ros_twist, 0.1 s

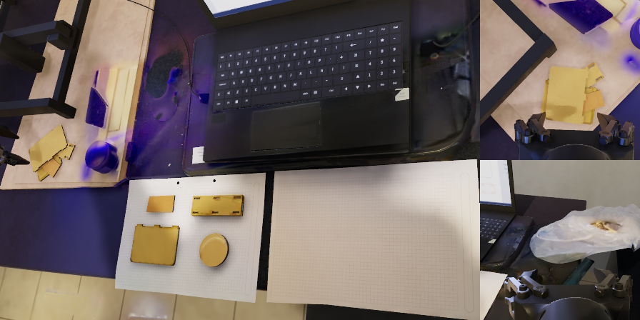R 296 -342 177, 78 20 -59, 25 -97 1, 89. L 373 731 78, 2 -1 -100, -71 -71 -1, 82. Camera 150 -208 716, 26 50 -83, 15 -87 -48

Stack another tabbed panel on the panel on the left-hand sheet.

right_twist: {linear: {x: 0.000, y: 0.000, z: 0.000}, angular: {x: 0.00, y: 0.00, z: 0.00}}
right_gripper: {position: 0.089}
left_twist: {linear: {x: 0.025, y: 0.009, z: 0.001}, angular: {x: 0.01, y: 0.05, z: -0.18}}
left_gripper: {position: 0.083}
